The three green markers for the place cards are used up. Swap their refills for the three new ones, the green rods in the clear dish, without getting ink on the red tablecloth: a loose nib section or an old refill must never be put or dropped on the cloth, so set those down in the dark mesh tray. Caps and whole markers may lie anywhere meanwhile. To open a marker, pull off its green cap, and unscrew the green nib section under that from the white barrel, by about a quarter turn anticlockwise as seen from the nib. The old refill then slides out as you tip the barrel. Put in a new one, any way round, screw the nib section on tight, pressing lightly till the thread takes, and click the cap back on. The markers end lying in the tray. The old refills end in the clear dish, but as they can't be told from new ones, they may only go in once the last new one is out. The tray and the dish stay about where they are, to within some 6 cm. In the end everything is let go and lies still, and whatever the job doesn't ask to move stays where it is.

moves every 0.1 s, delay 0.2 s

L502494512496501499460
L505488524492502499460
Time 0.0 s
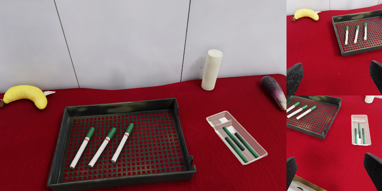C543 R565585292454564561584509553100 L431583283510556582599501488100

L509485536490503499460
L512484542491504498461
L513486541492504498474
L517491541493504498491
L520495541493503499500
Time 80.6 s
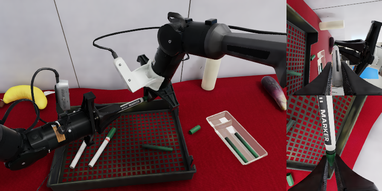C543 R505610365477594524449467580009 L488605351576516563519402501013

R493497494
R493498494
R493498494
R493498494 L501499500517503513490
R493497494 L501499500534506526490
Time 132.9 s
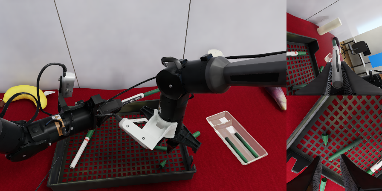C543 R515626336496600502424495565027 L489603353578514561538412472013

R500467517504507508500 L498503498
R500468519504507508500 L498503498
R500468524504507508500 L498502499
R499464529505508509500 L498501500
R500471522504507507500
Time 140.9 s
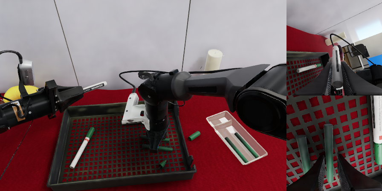C543 R512644354504599510515490598018 L462601365578513561537411472013

R501471499
R509468499501505504500
R520468498501509505500
R526468495501511505500
R533476496500514505500
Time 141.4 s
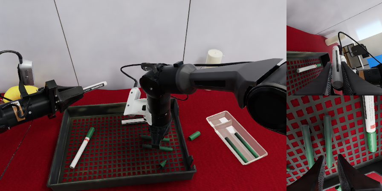C543 R514636353505599509517490598018 L462601365578513561537411472013

R536484495499515505500
R538489494498516504500
R525492496499511503500
R525493496500512503500
R529493495500514504500
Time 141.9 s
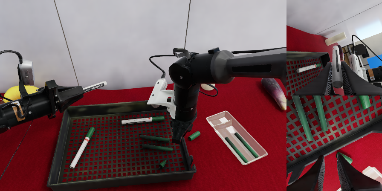C543 R530630350504600506534493594018 L462601365578513561537411472013

R536493494499516504500
R540494495499518504500
R540494495500519504500
R535495495500517504500
R534495495501518504500
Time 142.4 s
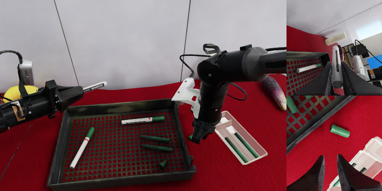C543 R544629346504600503551496586018 L462601365578513561537411472013

R536496495501519504500
R531496496501517504500
R532497496501518503500
R534498496501519503500
R528498497501517503500
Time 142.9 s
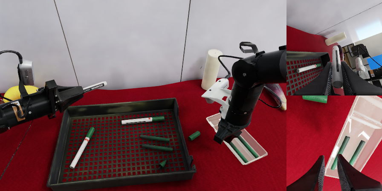C543 R560628343502600501570498571018 L462601365578513561537411472013

R526500497500516503500
R523502498500515503500
R521502498500514503500
R517501499501512502500
R512503500501510502500
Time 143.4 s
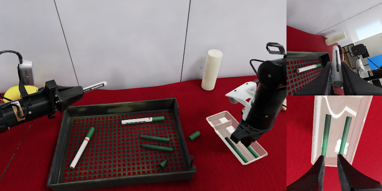C543 R573630340501600499585500553018 L462601365578513561537411472013

R507505501500508502500
R505506502500507502500
R503507501499506502500
R503508500499505501500
R503508500498505501500
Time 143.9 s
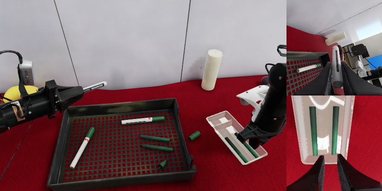C543 R577632340500600498589501545018 L462601365578513561537411472013

R503508500498505501500
R503505501499504501500
R501502502500503501500
R500500503501503501500
R499500503501502502500
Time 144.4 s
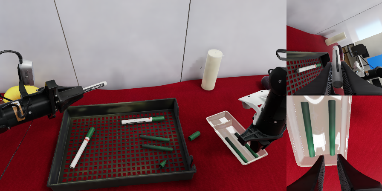C543 R579635339500600495591502542018 L462601365578513561537411472013

R499500503
R499500503
R498499502
R499499502
R499499502
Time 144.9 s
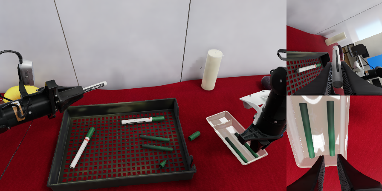C543 R579635339498600495592503539018 L462601365578513561537411472013

hold
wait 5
R500503501
R500505502
R500506503
R499507503
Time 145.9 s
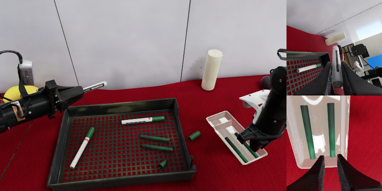C543 R578635339498600496592504539018 L462601365578513561537411472013

R499507503
R500506503
R500507502
R500508502
R500507502
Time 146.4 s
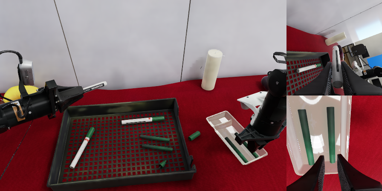C543 R578638341498600496592504540018 L462601365578513561537411472013

R500507501
R500508500
R501507500
R501508499
R501508498
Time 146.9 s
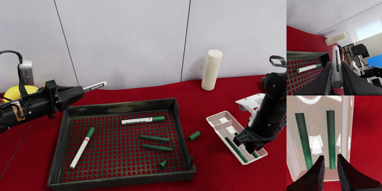C543 R578641342498600496592504540018 L462601365578513561537411472013

R501508497
R501508497
R501508496
R501508495
R501506495499500499482
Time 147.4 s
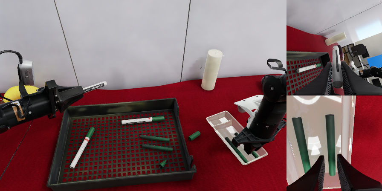C543 R578643342497600497592504540018 L462601365578513561537411472013

R501505494499500499482
R500500500500500500493
R500500500500500500493
R500501499500500500493
hold
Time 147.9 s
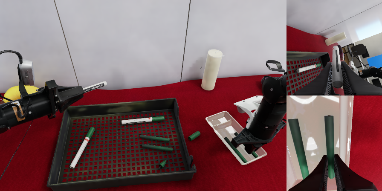C543 R578644343497600497592504540008 L462601365578513561537411472013

R500487499 L510500496
R499474500 L520501491
R490468504501492501493 L529502487
R481468507503486502493 L533502485
R472475508504479502493 L532500486
R467480509504477502493 L531500486
R466483510505476503493 L530500486
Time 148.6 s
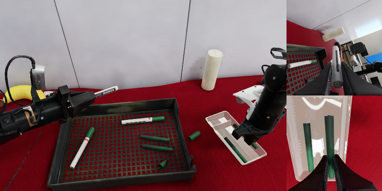C543 R575636346496600500588503547008 L472603360579513560535411472013

R466483510505477503493 L530500486
R466483510506477503493 L529501487
R466482510506477503493 L527500487
R466483510506476503493 L517500492518501514490
R465483511506476502493 L507499496536504527490
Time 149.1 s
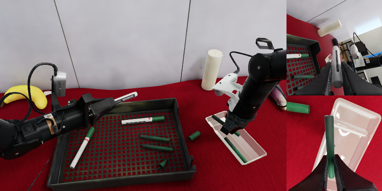C543 R561629352490599507566501575008 L487603354579513560536411472013

R464483511506476502493 L501499499549507537490
R464485510506477502493 L500499499553508541490
R464486509506477502493 L500499498554508541490
R464487509506477502493 L500499498554508541490
R464487509507477502493 L500499499554508541490
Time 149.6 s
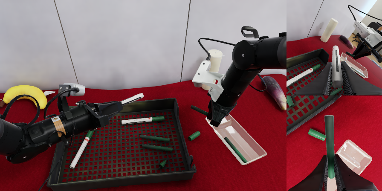C543 R548623358483598512541495591008 L488603354580512559558459430013

R464486509507477502493 L500499499554508541490
R463486510508477502493 L499499499554508541490
R464486509508477502493 L499500499552508540490
R475491505505484501493 L499499499536505528490
R477492502503487501493 L499499499530504524490
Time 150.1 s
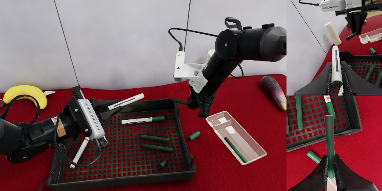C543 R534617365475595518511485598008 L488603353581513557543552426013

R478493501503490500493 L499500499527504522490
R478493500503490500493 L499499499527504521490
R480493499502491501493 L499499499524503519490
R483495497501494500493 L499499500522503517490
R486497495500496500493 L499498500519503515490
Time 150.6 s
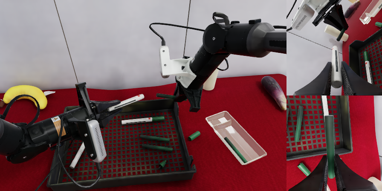C543 R525614368470593520494478597008 L489603353581515556513589457013

R487498494 L499498499517502514490
R489498494 L499498500516502513490
R490498494 L499498500516502513490
R491498494 L499498500516502512490
R493498495 L499498499512502510490
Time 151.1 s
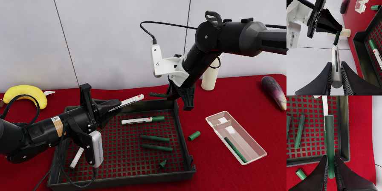C543 R519612368468593520490476597008 L489603353581517557490598485013

R496499496 L499498500525504519490
R498500496 L499498500538506529490
R499501496 L499498500532505524490
R499501496 L500498499517502514490
R499501497 L500498499505500504490
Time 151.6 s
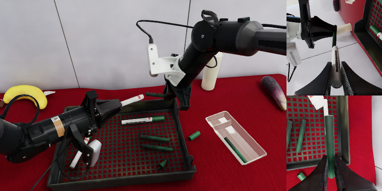C543 R518612367468593519490476597008 L488604353580518557464590523013

L500498499
L500498499
L500498499
hold
hold
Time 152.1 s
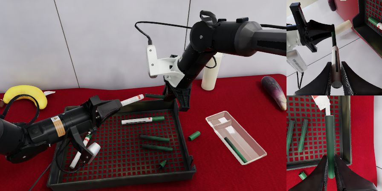C543 R518612366469593519489477597008 L488603353580518557461588528013

hold
hold
hold
hold
hold
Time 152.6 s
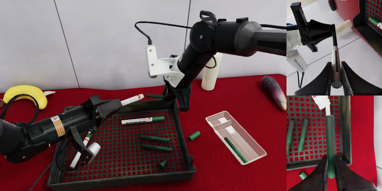C543 R518612366469593519489477597008 L488603353580518558460588527013

hold
R497500500500500501493
R493500499500500503493
R492499498
R492499497
R491499496
R491499496
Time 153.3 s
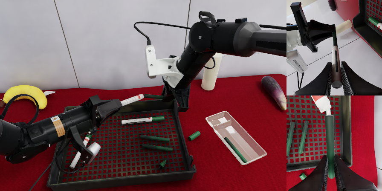C543 R516612366469593518489477597008 L488603353580518558461588527013

R492499496
R493499496
R496500495
R499501493
R499500494
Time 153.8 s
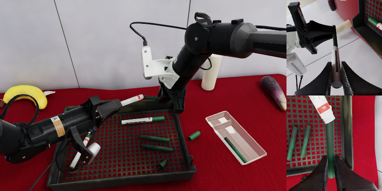C543 R514612365468593518490477597008 L488603353579519558460588526013

R498499495 L500498501
R496498495 L500498501
R495498495 L500497501
R496498496 L500498501
R497498496 L500498501
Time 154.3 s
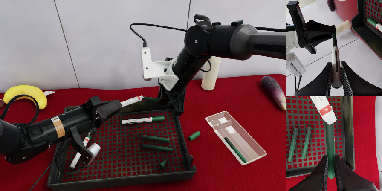C543 R514612364468593519490477597008 L488604353579519558460588526013

R497498496 L500498501
R497498496 L500498501
R497498496 L500498501
R497499496 L500498501
R497499496
R498500496
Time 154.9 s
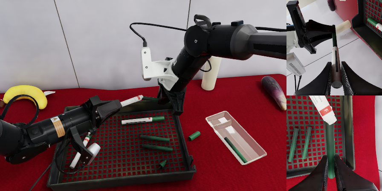C543 R513612364467593519491477597008 L488603353579519558460588526013

R498500497
R498500497
R498500497
R498500497
R498501498
R498501498
R498501498
R498500498
R498500501502493498493
R498499504504486496493
R497497508506481495493
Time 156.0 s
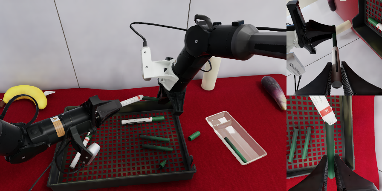C543 R513612364467592520491476597008 L488603353580518558461588527013

R497497510506479495493
R495497509506478494493
R495497509506478494493
R492498507505480495493
R491498506505483495493
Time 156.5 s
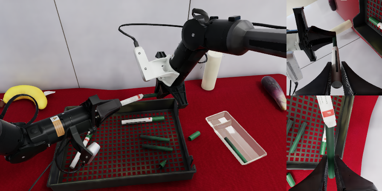C543 R512610368468592521464468588008 L488603353580518558461588527013

R492500502502491497493 L500502499
R497502503501498498493 L499502499
R501503503 L499502499
R501503503 L499502499
R500502502
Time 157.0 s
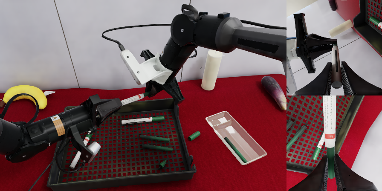C543 R506608367467593519446465577008 L489603353580518557461588527013

R499502502
R499502502
R499501502
R500501503
R503502505
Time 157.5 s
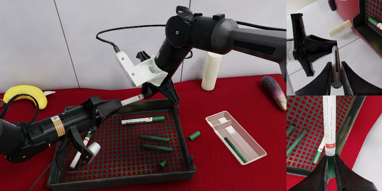C543 R503607365467593519446465577008 L488603353580518558461588527013

R505502506
R506502507
R506502508
R506502508
R506502507
R506502506
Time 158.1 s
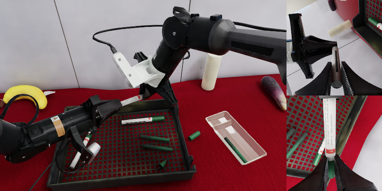C543 R502607364467593518446466577008 L488603353580518558461588527012

R506502506
R506502505
R505502504
R504502503
R503502503
R502501502
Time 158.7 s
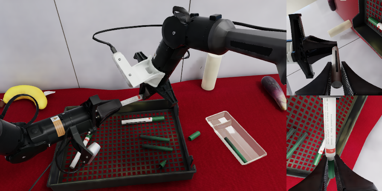C543 R502607364468593518446466577009 L488603353580518558461588527012

hold
hold
hold
R499500500500500500517
R499500500500500500517
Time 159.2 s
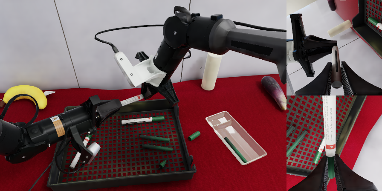C543 R503608365468593519447466578009 L488603353580518558460588527012

R499500500500500500511
R499498500
R499497500
R499497500
R508488498
